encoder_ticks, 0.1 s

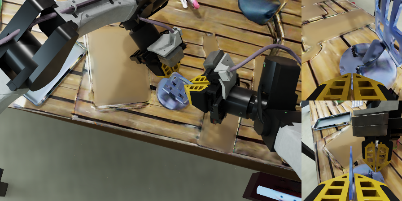R joints 8 81 31 -5 -52 -32, 266 -138 97, 25 83 -49, 89 -40 -23, 2. L joints -36 154 124 -59 64 89, 316 -106 18, -52 -72 -45, -81 59 0, 0. Camera 0 3 846, 28 -8 -96, 17 -98 13
2139,2965,2406,1994,1457,1688,2,1634,3798,3453,1377,2772,3062,0

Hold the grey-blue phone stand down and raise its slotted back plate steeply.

2149,2959,2392,2012,1477,1674,0,1634,3806,3447,1380,2737,3062,0
